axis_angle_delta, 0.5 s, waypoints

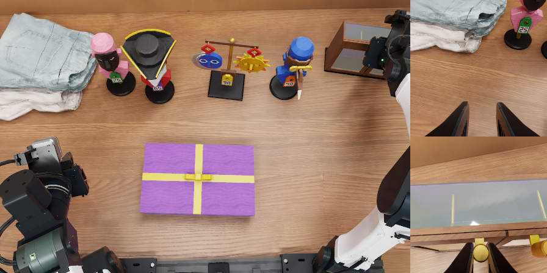R 508 -409 171, 72 -18 -67, -25 -97 0, 12. L 234 321 205, 81 15 -57, 19 -98 1, 22. Camera 34 33 899, 33 -1 -94, -2 -100 0

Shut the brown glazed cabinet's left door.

right position: 0.1 -0.1 0.0; rotation: 0.49 -0.22 0.84 0.5; gripper: 3.0
left position: 0.0 0.0 0.0; rotation: 0.36 -0.15 -0.92 0.1; gripper: 2.2
